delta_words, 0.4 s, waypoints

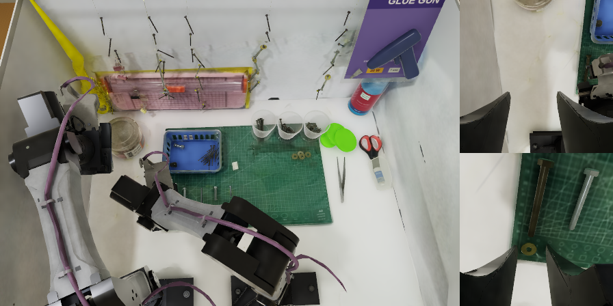R -147 901 204, -5 95 32, 97 -3 24, 31. L -281 713 282, -1 89 46, 100 -1 4, 51. Camera 920, 1 92 40, 100 -1 0

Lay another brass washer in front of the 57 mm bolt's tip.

R right 19 up 40 away 16 cw 6 tipleft 1 open 1 L right 0 tipaway 0 open 1
